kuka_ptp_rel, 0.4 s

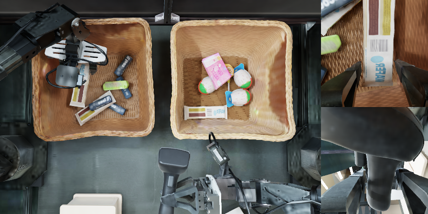R joints 9 -2 47 13 -46 82, -54 8 239, -1 100 -2, 0 -2 -100, 38. L joints 53 19 10 -6 83 148, 257 248 63, -37 14 -92, 8 99 11, 44. Camera 115 20 801, 5 0 -100, 1 -100 0

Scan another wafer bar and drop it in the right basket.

R: GRIP(0.0)
L: PTP_REL {A1 0.12, A2 0.47, A3 -0.17, A4 0.21, A5 0.00, A6 0.09}
L: GRIP(33.3)
